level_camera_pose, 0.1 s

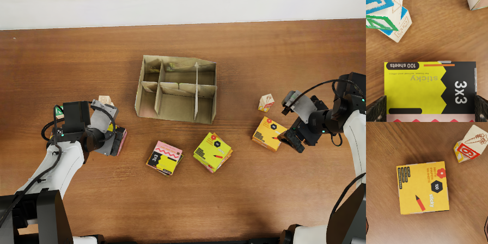R 301 772 295, -35 90 27, 63 2 77, 100. L -218 857 293, 15 90 41, 94 -1 -33, 77. Camera 899, 1 93 37, 100 -1 0
R575693324465590527563502577100 L446714323515590541594499467077

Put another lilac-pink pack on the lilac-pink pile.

L446714323515590542594499467090
